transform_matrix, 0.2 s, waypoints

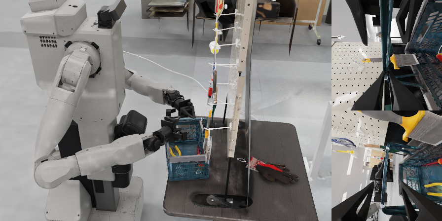R 432 -120 254, 52 85 -9, 11 -17 -98, 63. L 497 -72 257, 55 -84 -1, -1 0 -100, 12. Camera 523 -1534 1299, -9 82 -56, 99 11 0
right matrix: 0.847 0.113 0.519 0.432 -0.497 -0.174 0.850 -0.120 0.187 -0.978 -0.091 0.254; gripper: 0.063
left matrix: -0.838 -0.007 0.546 0.497 -0.546 0.005 -0.838 -0.072 0.003 -1.000 -0.008 0.257; gripper: 0.012

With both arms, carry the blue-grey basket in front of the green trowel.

right matrix: 0.733 0.254 0.631 0.453 -0.511 -0.405 0.758 -0.133 0.448 -0.878 -0.167 0.269; gripper: 0.064
left matrix: -0.838 -0.002 0.545 0.497 -0.545 0.006 -0.838 -0.072 -0.002 -1.000 -0.006 0.257; gripper: 0.000
